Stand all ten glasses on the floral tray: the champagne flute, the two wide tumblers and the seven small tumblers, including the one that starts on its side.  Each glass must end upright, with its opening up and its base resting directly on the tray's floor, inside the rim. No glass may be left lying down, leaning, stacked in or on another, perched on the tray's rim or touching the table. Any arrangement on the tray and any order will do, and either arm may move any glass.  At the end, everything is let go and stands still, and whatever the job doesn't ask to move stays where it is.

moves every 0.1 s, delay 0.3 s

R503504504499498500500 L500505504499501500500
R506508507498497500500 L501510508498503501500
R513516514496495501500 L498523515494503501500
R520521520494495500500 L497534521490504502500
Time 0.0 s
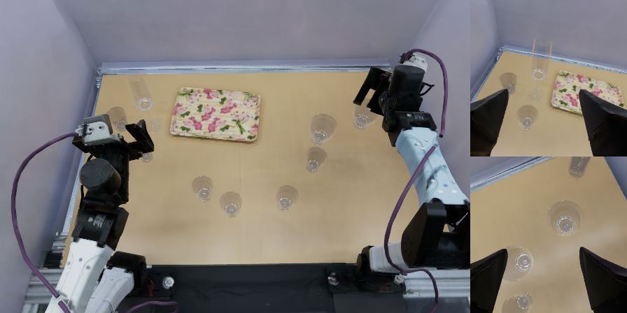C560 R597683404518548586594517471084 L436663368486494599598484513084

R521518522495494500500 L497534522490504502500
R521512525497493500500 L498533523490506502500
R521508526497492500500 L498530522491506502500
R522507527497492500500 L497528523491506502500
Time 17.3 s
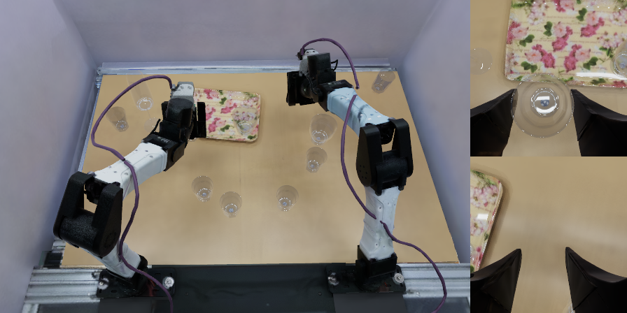C560 R549718432475568569596511525051 L467708402503550586600499497062

R547466525516516501514 L511488537
R539464523515514501500 L509491528499502501504
R541465523515514501514 L500492527498502502500
R542470522515515500514 L495493527498503502490
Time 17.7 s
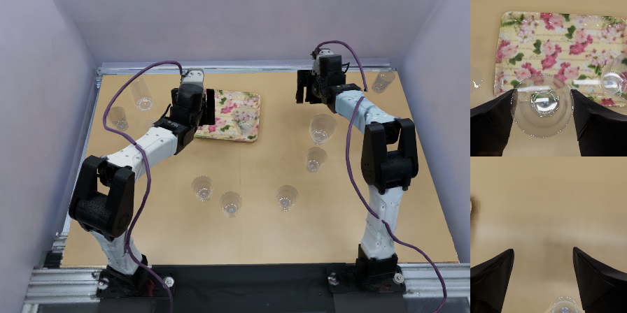C560 R561719436486564576599508512069 L474705413504550587600499496062

R548474523515516499510 L493489537499504502490
R541475520513514499500 L494492527499504502490
R544478521512515499500 L491494524498504503504
R545483521511515499500 L489494522498505503500
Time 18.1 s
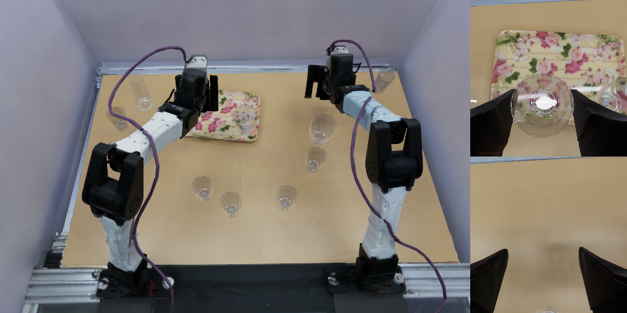C560 R570718440494559580600507502082 L475704421505550586600498495062

R549487523511517498500 L486491529499505503490
R542487521510514499500 L487493522499504503490
R544484522511514498500 L486496520498504503490
R545478525513514498500 L487498518498505503504
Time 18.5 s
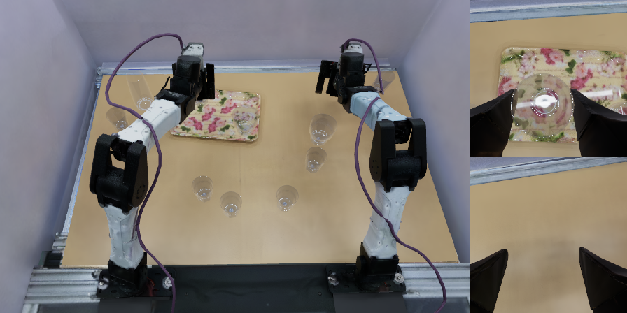C560 R583717444507554584599505488083 L472702433506549587600498494062

R550474529515516497500 L486497523499505502500
R542474525513514498500 L487497517499504502490
R545476524512514497500 L486498517499504502490
R546476523512514497500 L488498517499504502490
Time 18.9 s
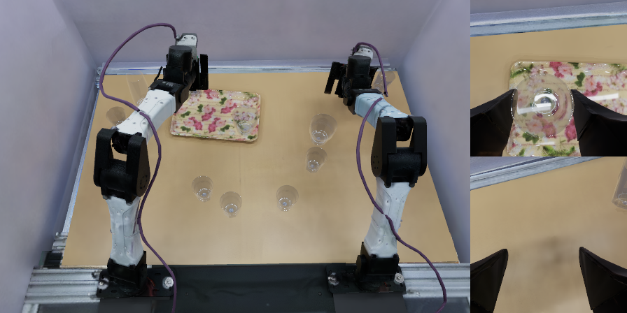C560 R592721446517553583598503478083 L468701440507549587600498493062

R551477526513515496500 L488497522501505502504
R544478521512513497500 L489498516500504502500
R546479520511513497500 L491505510499504502490
R546478521511513497500 L494508506499504502490
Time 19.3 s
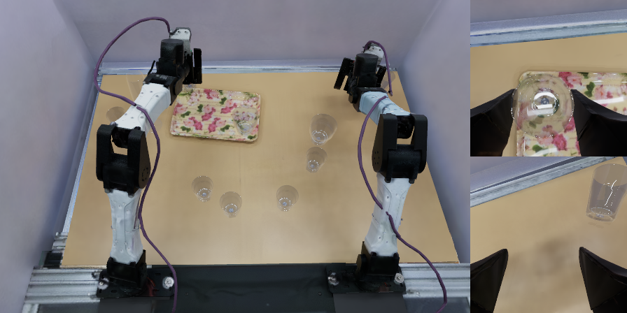C560 R604721451529548583594501466083 L462702447508549587600498492062

R550475525513513496500 L497510506500504502490
R543477520511512497500 L498506506501503502504
R541481516510511497500 L497504507502503502500
R536481516510510497500 L497502507502503501490
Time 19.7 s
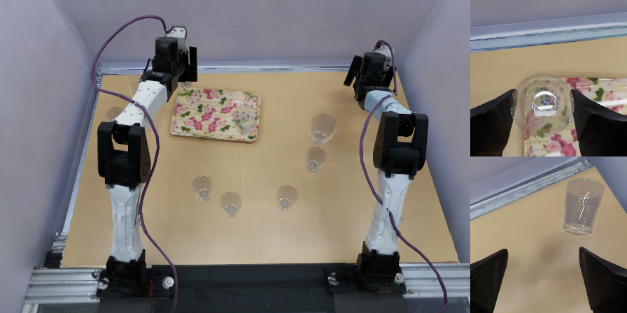C560 R615723456539544581590499457083 L459705451509550586600498490062

R532481517510508497500 L497502507502503501490
R531482515510508497500 L497503507502502501490
R529481512509507498500 L497501506502502501504
R526478511509507498500 L499498506503502501500
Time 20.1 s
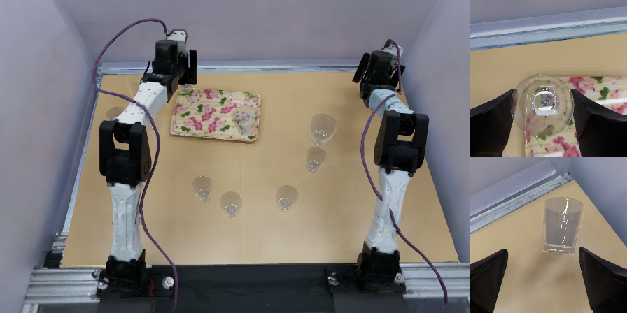C560 R624725459546541579586499450083 L458709452510551586599498489062

R522477511509506498500 L499498504503502502490
R518480509509505498500 L499499503502502502490
R516484508508505498500 L499503502501502502490
R516486507508505498500 L499507501500502502504
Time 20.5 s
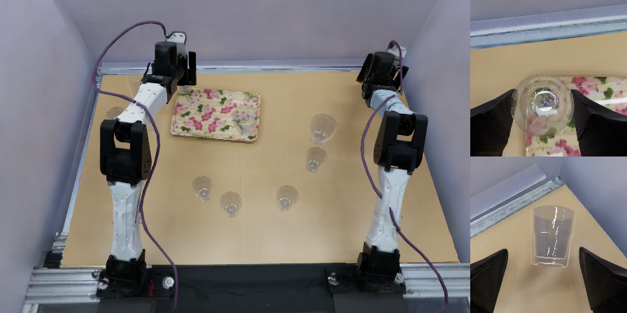C560 R629727461550539577584498446083 L458711453510551585599498489062

R515486507508505498500 L499509500
R515483507508504498500 L499507500500502502490
R514478507508503499500 L499505500
R513476507508503499500 L499503500
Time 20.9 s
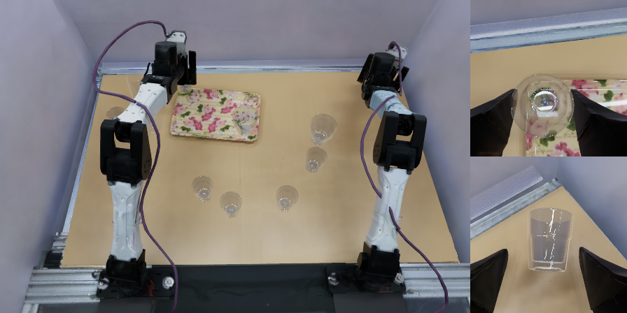C560 R630729461552539576583498445083 L458711453510550586599498489062

R513477507508503499500 L499502500501502501504
R513477507508503499500 L499502500
R513477507508503499500 L499501500500502501490
R512478506507503499500 L499499500
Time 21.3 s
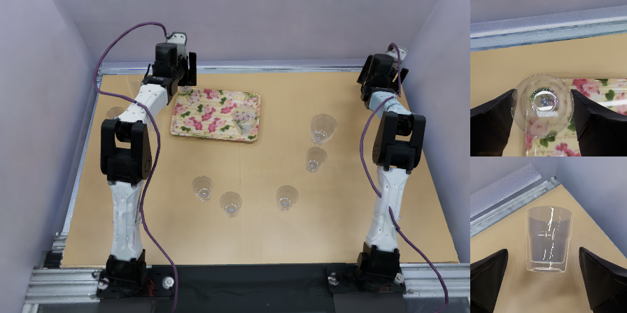C560 R630730462552538576583498444083 L458712453510550586599499489062

R509483505506502499500 L499498500
R504491502503501500500 L500498500500501500504
R499497501 L500498500
R497499500 L500498500500500500490
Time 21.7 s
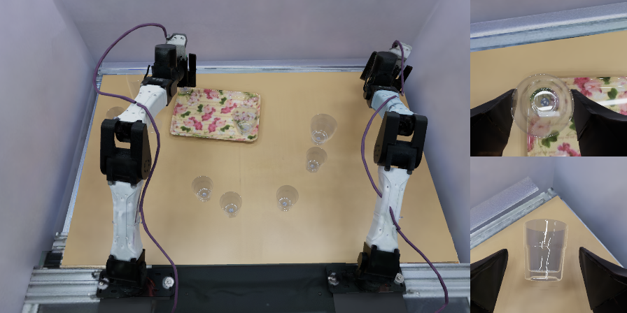C560 R632726463554535577582499443083 L457713453511550586599499488062

R497500500 L500498500
R497500500 L500498500
R497500500 L500498500500499500504
R498500500 L500498500
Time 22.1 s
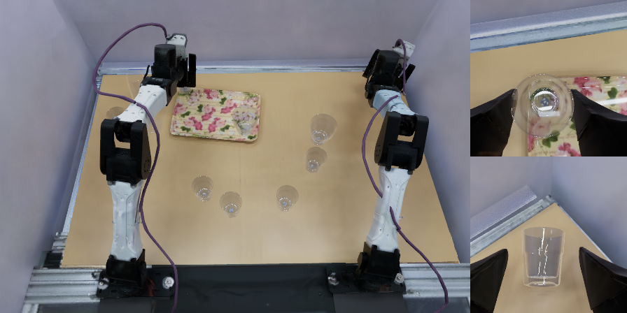C560 R634724463555532577581501442083 L457713453512550586599500487062

R498500500 L500498500500499500490
R498500500 L500498500
R498500500
R498501500 L500498500500499500504
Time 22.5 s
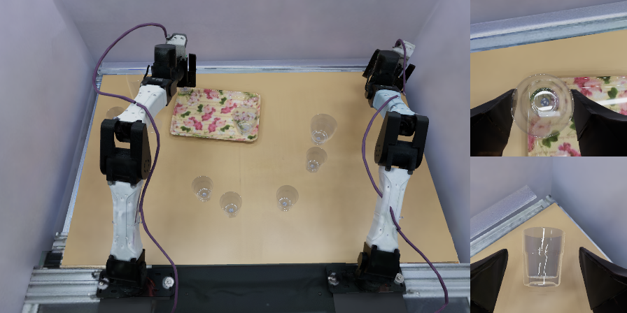C560 R634724463555532577581501442083 L457713453512550586599500487062

R498500499 L500498500
R496505502499501500500 L504503501501500500490
R495509505500502500500 L509508501
R500520507 L509520500
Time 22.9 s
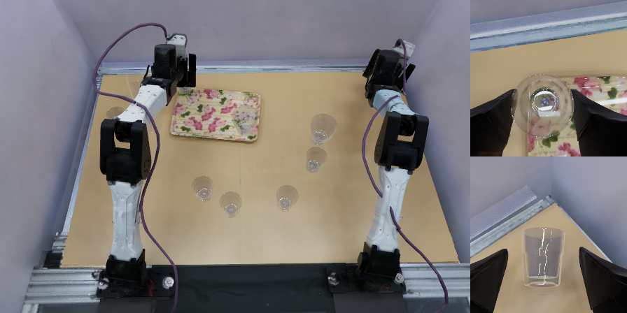C560 R634724463555532577581501442083 L457713453512550586599500487062

R506535507499503500500 L508532500501501500504
R508544505497503500500 L507539499
R508542505498503500500 L507543498499501500490
R505527504 L507532498
